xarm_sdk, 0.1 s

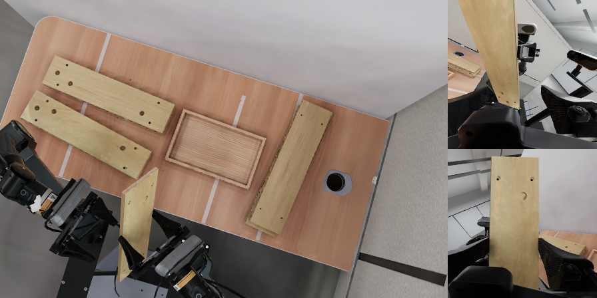R 53 -34 369, 49 87 2, 75 -41 -51, 91. L -2 44 340, -27 -93 -24, -81 9 58, 99. Camera 137 -197 1521, 12 4 -99, 33 -94 0
right.set_servo_cartesian([53.3, -33.6, 369.3, -88.2, -59.3, -30.7])
right.set_gripper_position(777)
left.set_servo_cartesian([-1.8, 44.3, 339.5, 112.3, -51.4, -33.7])
left.set_gripper_position(843)

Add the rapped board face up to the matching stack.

right.set_servo_cartesian([42.2, -26.1, 388.6, -81.1, -56.0, -31.1])
right.set_gripper_position(433)
left.set_servo_cartesian([0.8, 35.5, 348.9, 106.5, -52.4, -30.1])
left.set_gripper_position(850)
